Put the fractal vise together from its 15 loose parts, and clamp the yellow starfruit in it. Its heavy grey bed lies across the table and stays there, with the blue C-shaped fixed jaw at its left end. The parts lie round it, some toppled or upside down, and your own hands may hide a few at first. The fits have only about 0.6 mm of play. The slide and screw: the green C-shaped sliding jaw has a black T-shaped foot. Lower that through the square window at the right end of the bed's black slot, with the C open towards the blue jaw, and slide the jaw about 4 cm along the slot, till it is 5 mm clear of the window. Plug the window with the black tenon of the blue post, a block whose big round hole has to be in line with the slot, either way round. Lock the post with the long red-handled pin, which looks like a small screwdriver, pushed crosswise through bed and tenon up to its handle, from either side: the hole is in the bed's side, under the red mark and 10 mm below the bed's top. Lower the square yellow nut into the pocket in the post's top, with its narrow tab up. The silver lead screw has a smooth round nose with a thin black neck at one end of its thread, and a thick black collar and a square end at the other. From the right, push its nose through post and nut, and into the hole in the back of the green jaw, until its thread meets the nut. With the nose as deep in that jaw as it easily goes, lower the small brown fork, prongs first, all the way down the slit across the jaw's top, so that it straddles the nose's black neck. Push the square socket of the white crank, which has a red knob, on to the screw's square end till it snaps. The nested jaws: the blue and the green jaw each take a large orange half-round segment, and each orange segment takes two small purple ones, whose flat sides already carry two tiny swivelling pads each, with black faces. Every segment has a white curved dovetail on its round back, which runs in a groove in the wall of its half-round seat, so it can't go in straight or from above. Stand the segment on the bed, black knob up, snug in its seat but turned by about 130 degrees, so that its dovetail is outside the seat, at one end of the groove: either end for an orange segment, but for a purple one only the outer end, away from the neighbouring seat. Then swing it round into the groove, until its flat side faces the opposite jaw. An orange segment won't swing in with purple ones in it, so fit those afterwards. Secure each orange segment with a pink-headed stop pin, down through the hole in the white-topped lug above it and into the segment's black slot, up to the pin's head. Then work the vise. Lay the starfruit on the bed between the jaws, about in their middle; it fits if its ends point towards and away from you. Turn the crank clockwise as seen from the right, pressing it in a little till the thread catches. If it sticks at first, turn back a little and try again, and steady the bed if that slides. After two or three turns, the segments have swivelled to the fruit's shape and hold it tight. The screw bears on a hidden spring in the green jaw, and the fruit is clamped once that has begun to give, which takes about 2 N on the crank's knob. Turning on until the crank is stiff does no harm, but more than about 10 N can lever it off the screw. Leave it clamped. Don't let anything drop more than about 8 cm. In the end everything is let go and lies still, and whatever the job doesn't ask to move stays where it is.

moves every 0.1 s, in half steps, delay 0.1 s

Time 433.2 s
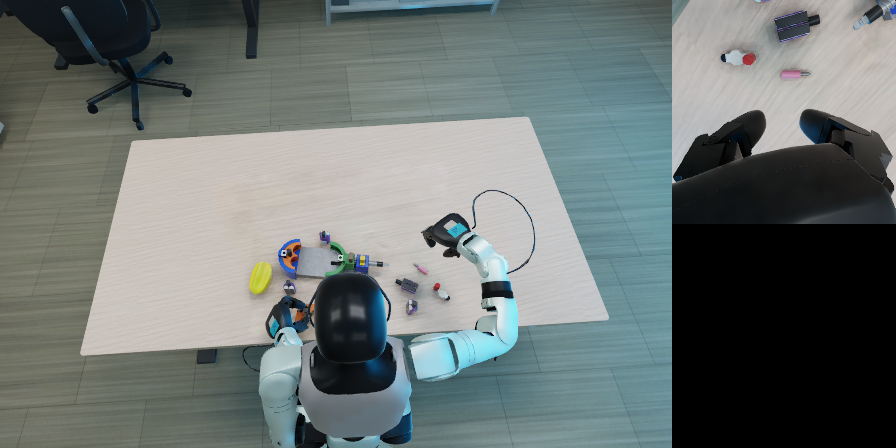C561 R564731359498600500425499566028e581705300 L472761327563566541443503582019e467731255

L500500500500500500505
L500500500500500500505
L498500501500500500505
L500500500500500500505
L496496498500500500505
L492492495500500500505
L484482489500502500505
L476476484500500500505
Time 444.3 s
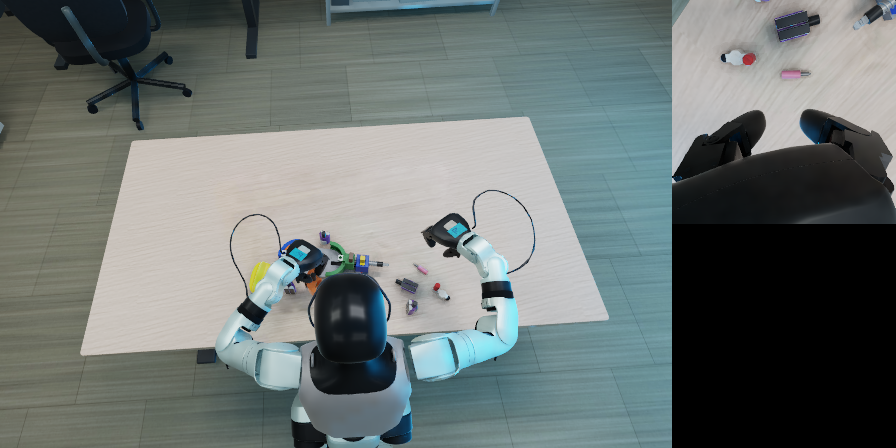C561 R564731359499600500425499566028e581705300 L479742348512598485573502569013e437720299

L504494545508450502491
L502494546508450502491
L501496544508452502491
L500498542508454502491
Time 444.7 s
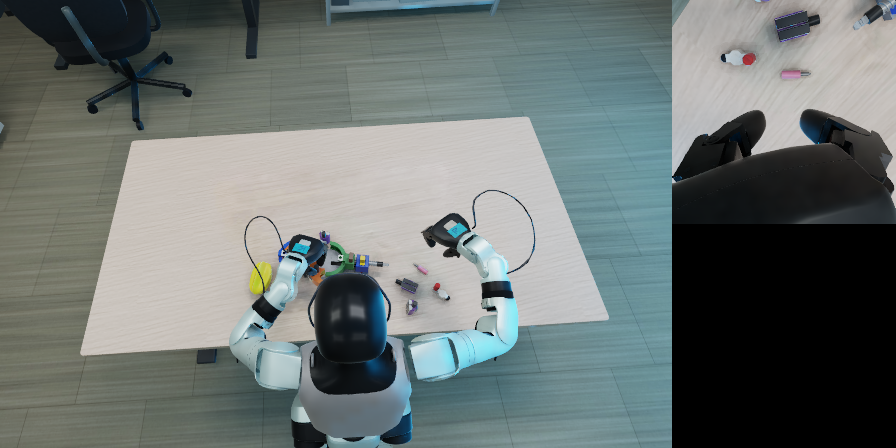C561 R564731359499600500425499566028e581705300 L481742354515598489551502586013e443724302

L501498539508454502491
L503496538508458502491
L498494532508468505491
L498496527508474505491
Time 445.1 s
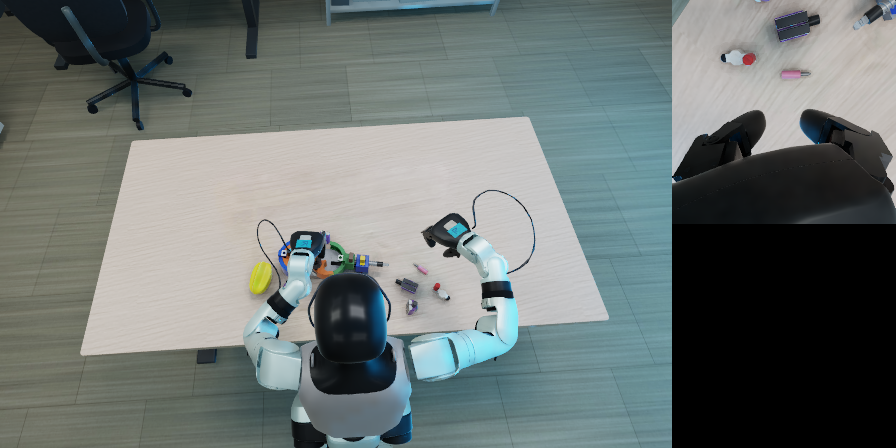C561 R564731359499600500425499566028e581705300 L482743359517598492529503596013e450726306

L499496524508476502491
L503496524508478502491
L502492522508482502491
L501494521509484504491
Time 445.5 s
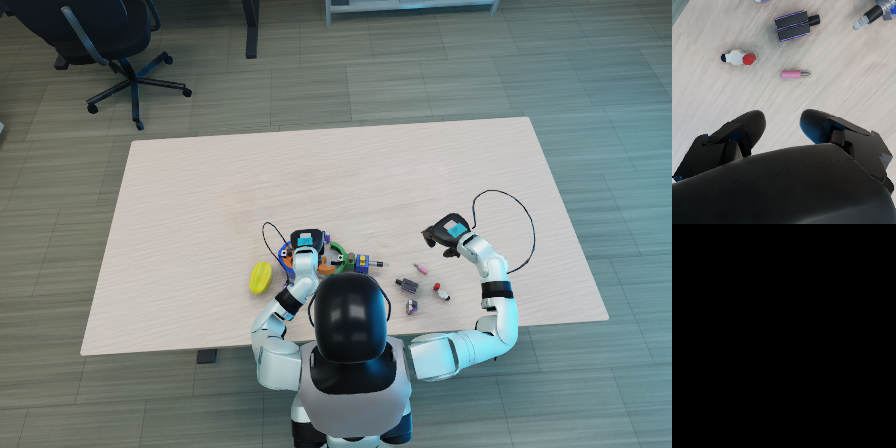C561 R564731359499600500425499566028e581705300 L482745362517598494516503599013e454726308

L501496521509484504491
L501494516509490504491
L501488513509496504491
L502486511509500504491
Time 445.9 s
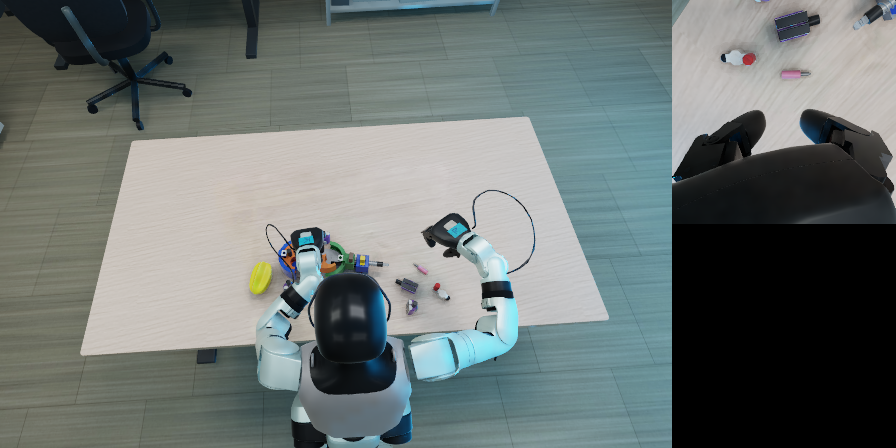C561 R564731359499600500425499566029e581705300 L482746363518598495508504600013e457727309

L501486509509500504491
L501486509508500502491
L501486509508500502491
L503488508508500502491
L501492506506500501491
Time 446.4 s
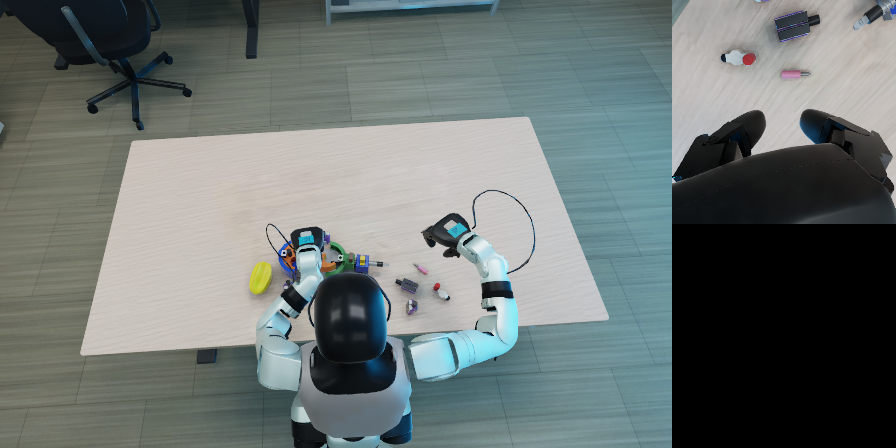C561 R564731359499600500425499566029e581705300 L482745364516599497508502600013e457726310

L500496504
hold
hold
hold
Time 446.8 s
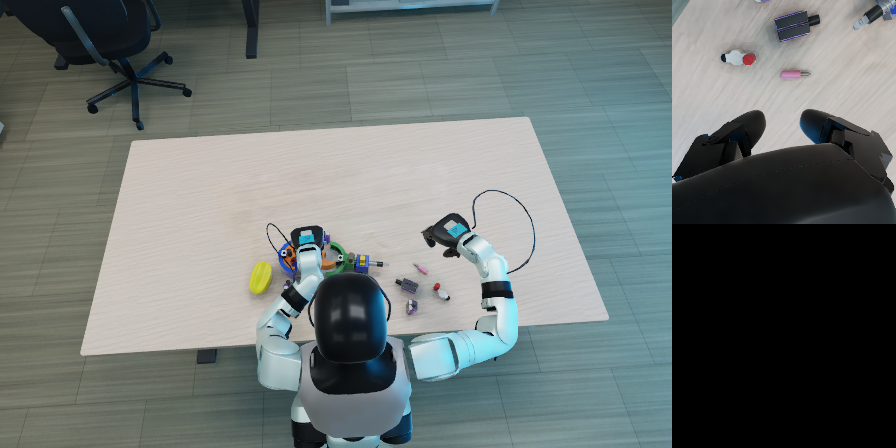C561 R564731359499600500425499566029e581705300 L482744364516599499508500600013e457726310

hold
L500500500501502497491
L503500501500506496491
L502500499499508494491
L499502498497508495491
L499502498498504497491
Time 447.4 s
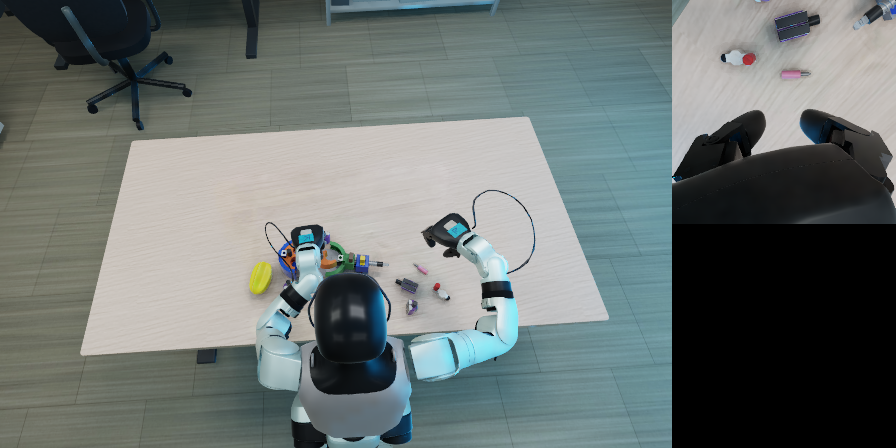C561 R564731359499600500425499566029e581705300 L482744365519598499511499599013e457726310

hold
hold
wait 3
L497506499
L497510499
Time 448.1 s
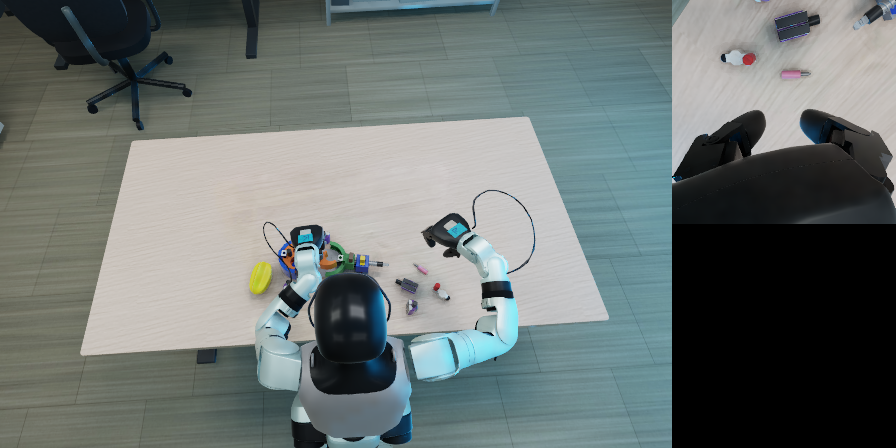C561 R564731359499600500425499566029e581705300 L482744365520598498512500599013e456727309

L498516501
L498518501
L498514501
L501514502
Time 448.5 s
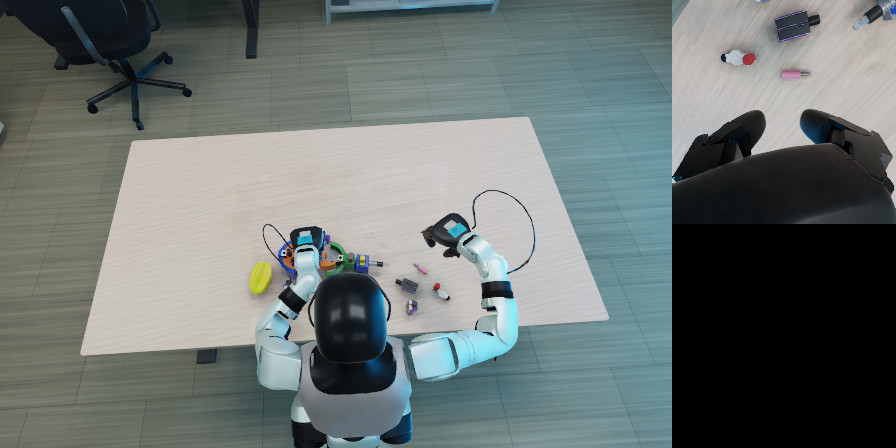C561 R564731359499600500425499566029e581705300 L482746365520598498512499599013e456727308

L501514502
L502514499
L502516499
L502516499
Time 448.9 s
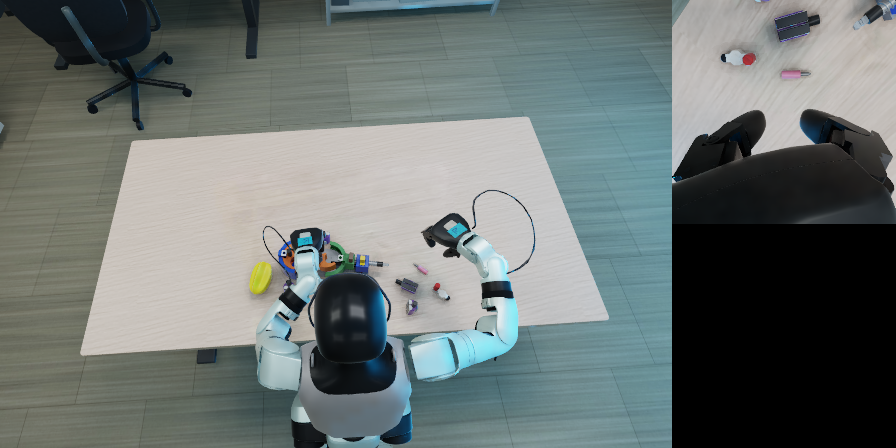C561 R564731359499600500425499566029e581705300 L482748365520598498512499599013e456728307

L502514499
L502512499
L503516501
L503514501
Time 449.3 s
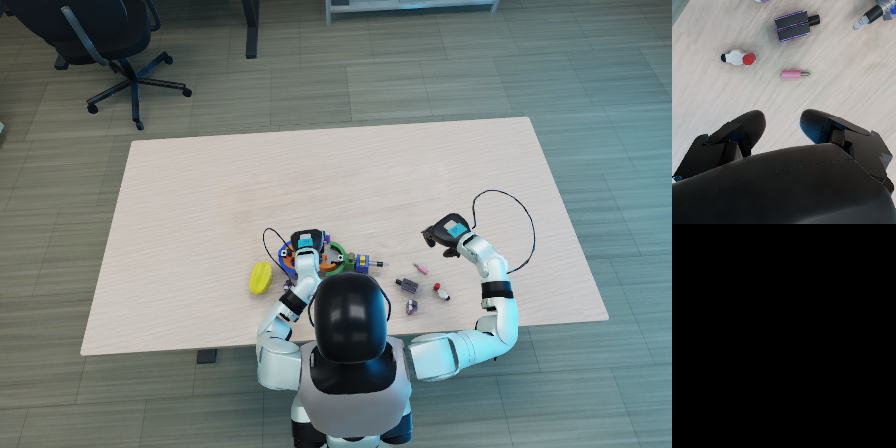C561 R564731359499600500425499566029e581705300 L482750365520598498512499599013e457729307

L502516499
L502516499
L502516499
L502512499
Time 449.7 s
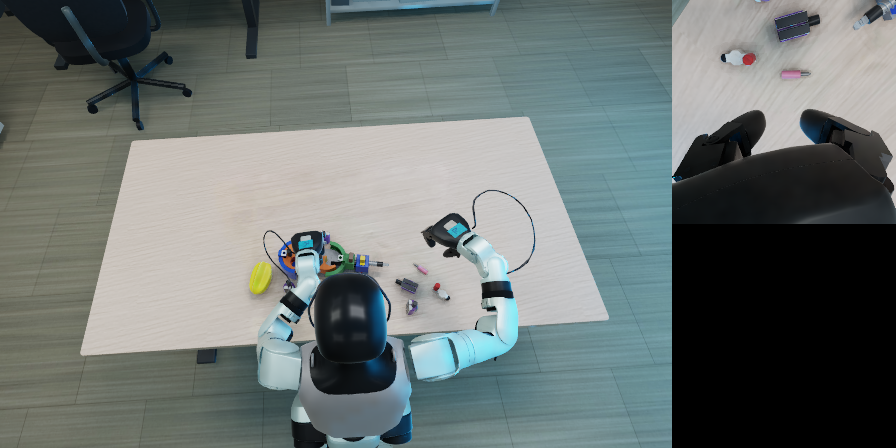C561 R564731359499600500425499566029e581705300 L482753365520598498512499599013e457729306

L502508499
L502504499
L502502499
L502504499
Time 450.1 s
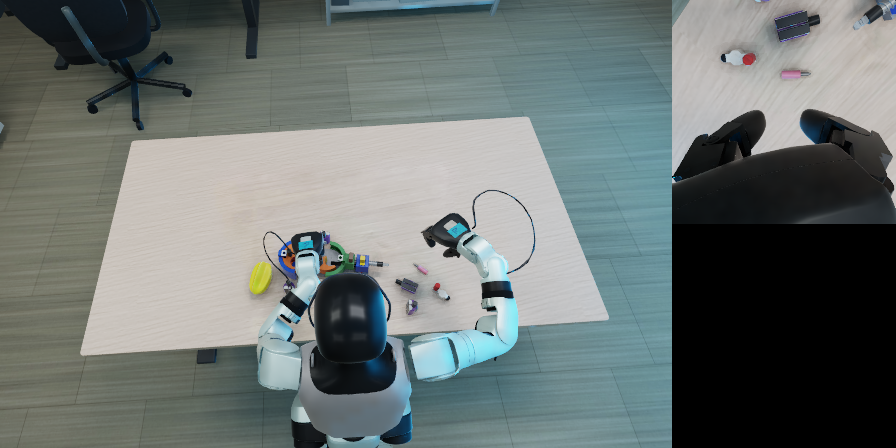C561 R564731359499600500425499566029e581705300 L482754365520598499512499599013e458729306

L502504499
hold
L502502499
L502502499
hold
L500500500
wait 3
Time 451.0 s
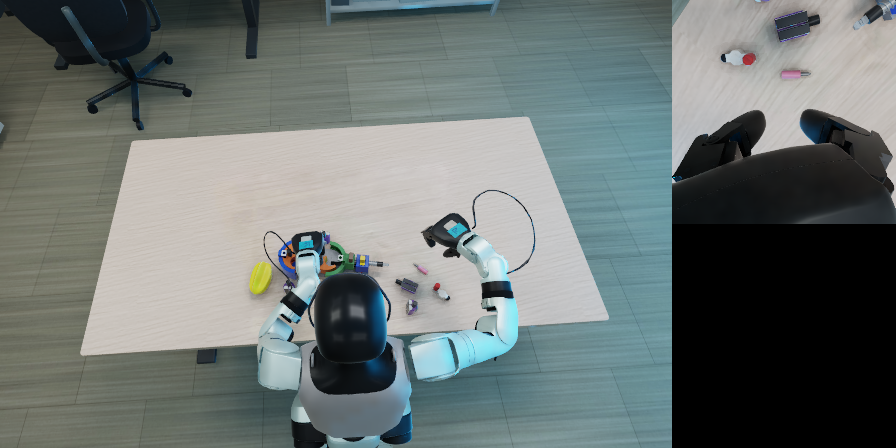C561 R564731359499600500425499566029e581705300 L482754365520598499512499599013e458729306

L500500500500500500517
L500500500500500500517
L500500500500500500513
L501498502503500501509
L501498502503500501507
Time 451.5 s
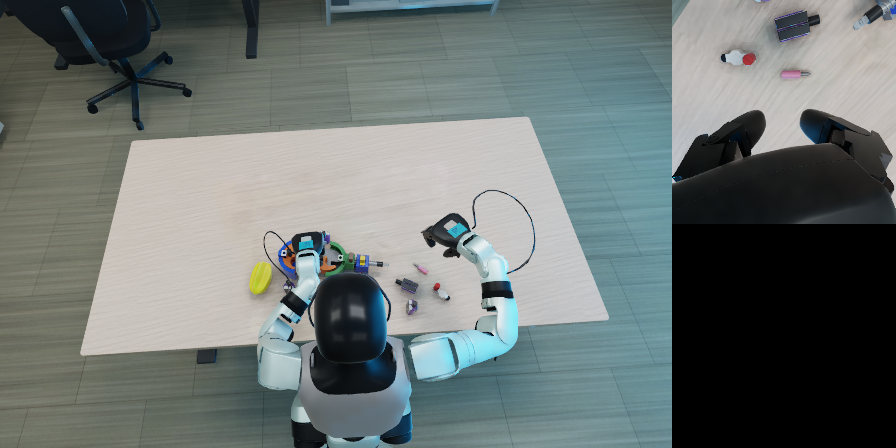C561 R564731359499600500425499566029e581705300 L482754365520598498512500599017e458729306

L501498502503500501506
L499498503503500501505
L498498501503500501505
L500498500500500500505
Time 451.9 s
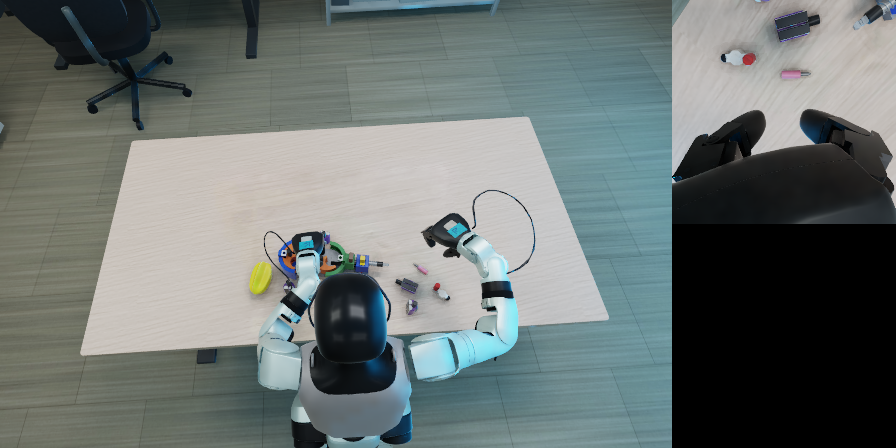C561 R564731359499600500425499566029e581705300 L482754365520598498512499599019e458729306

L500498500500500500505
L498498501500500500505
L498498501500500500505
L498492501500500500505
L496488500500500500505
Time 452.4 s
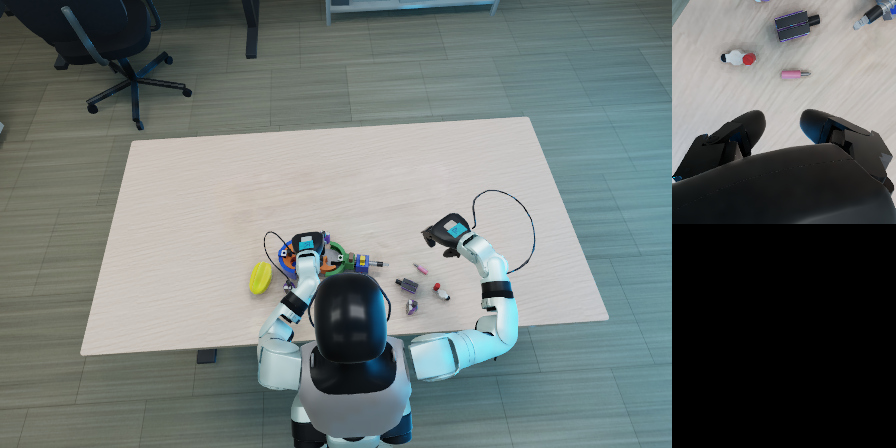C561 R564731359499600500425499566029e581705300 L482754365520598498512499599019e458729306

L493472507502500503505
L488462512503498508505
L482462525503498517479
L478468533503498524479
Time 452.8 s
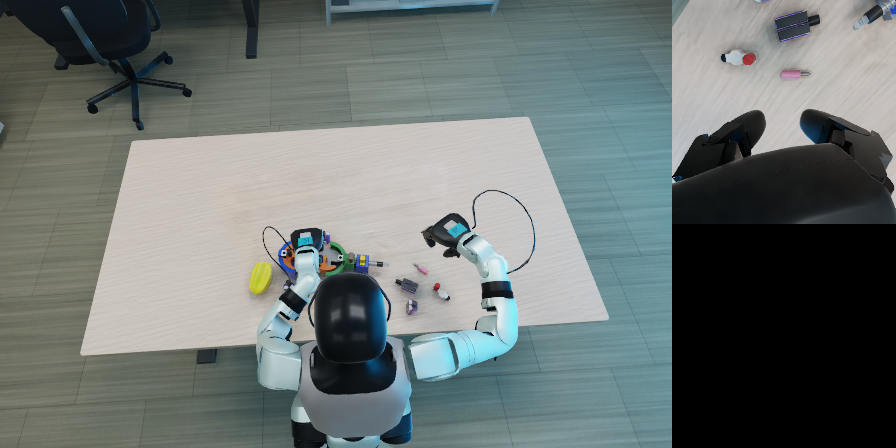C561 R564731359499600500425499566029e581705300 L481749366517599499512499599017e457728308

L473484540500498531487
L470496542500496535500
L467522546500496535500
L469540549502498537500
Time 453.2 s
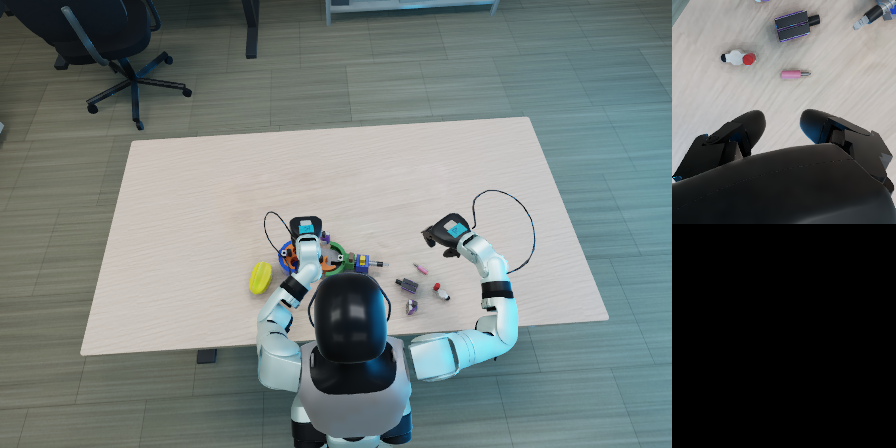C561 R564731359499600500425499566029e581705300 L477746374500600501512499599000e458723314

L478534533501498525500
L485536521501498516500
L488538515502500511500
L491542515500500512500
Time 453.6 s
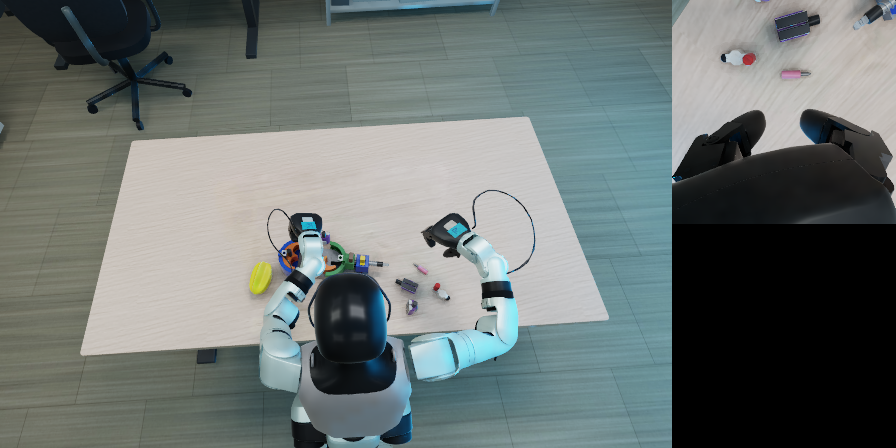C561 R564731359499600500425499566029e581705300 L474752379485599502511499599000e462722316

L493524511501500506500
L496522505
L498520504
L501524502
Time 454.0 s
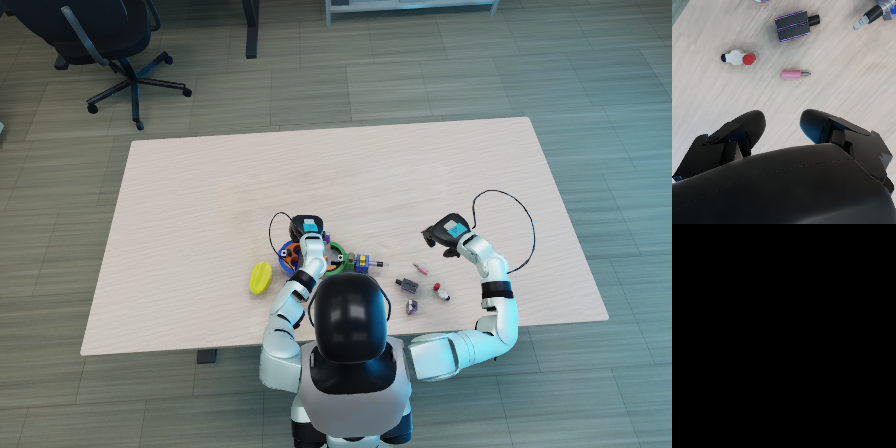C561 R564731359499600500425499566029e581705300 L473757380481598504511499599000e465722317

L500518500
L500514500
L501514502
L501516502
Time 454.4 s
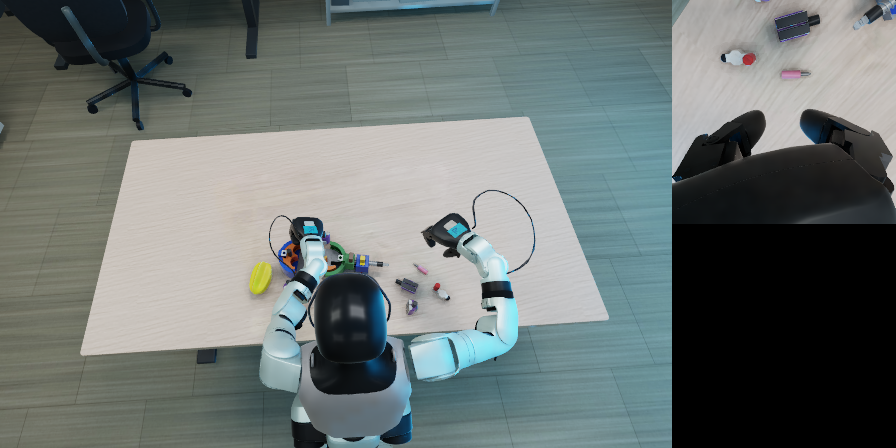C561 R564731359499600500425499566029e581705300 L473760380481598503511499599000e466722317

L501512502
L501508502
L504506502
L504504502
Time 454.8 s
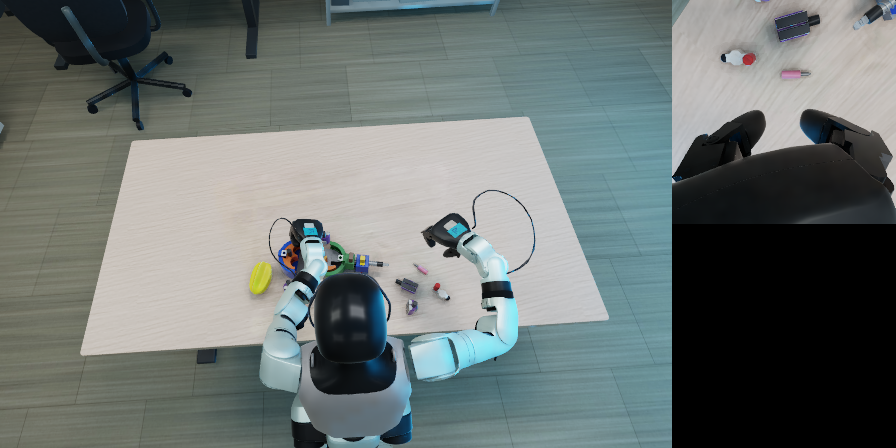C561 R564731359499600500425499566029e581705300 L472762380481598503511499599000e467722317

hold
hold
L502498503
L504498502
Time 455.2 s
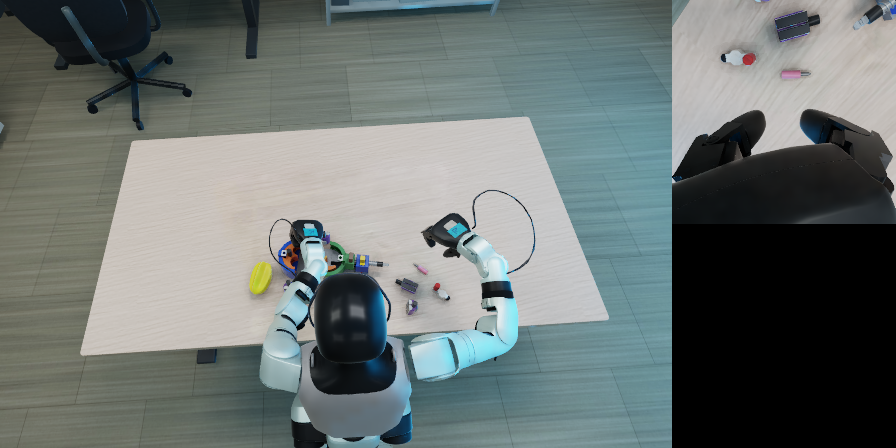C561 R564731359499600500425499566029e581705300 L472763380481598503511499599000e468722317

hold
hold
L506500499
L510500494498500501500
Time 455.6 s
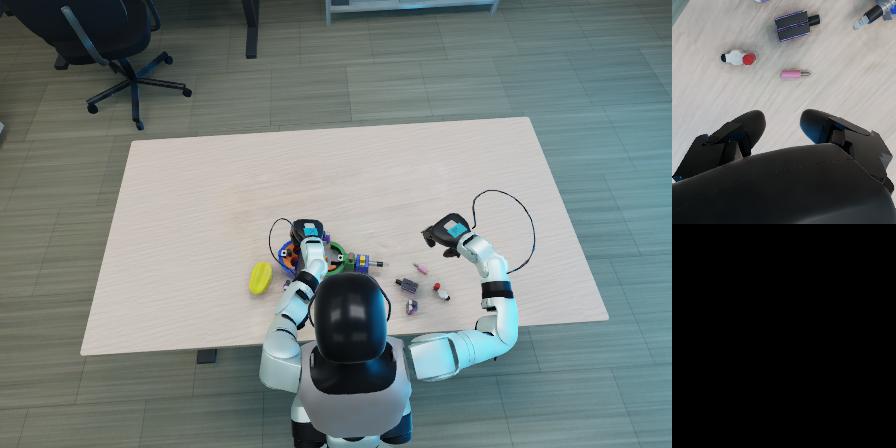C561 R564731359499600500425499566029e581705300 L473763380482598503511499599000e468722317

L512500493
L511500491
L513502490
L510504489
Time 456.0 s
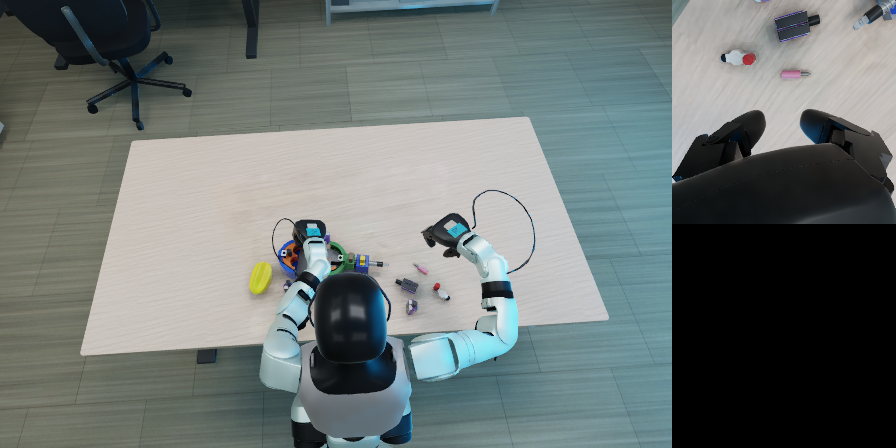C561 R564731359499600500425499566029e581705300 L475762380482598503511499599000e469722317

L509506488
L509506485
L508506486
L505506485
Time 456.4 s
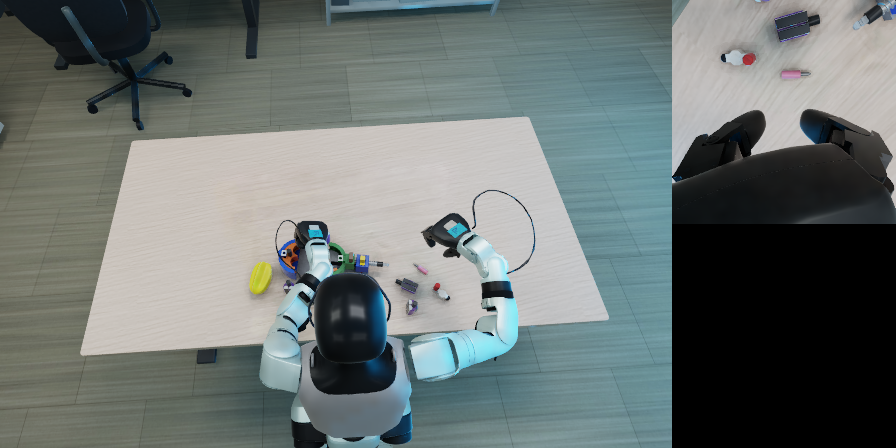C561 R564731359499600500425499566029e581705300 L476762379481598504510498599000e469723316

L504508483
L503508479
L502508477
L505506478
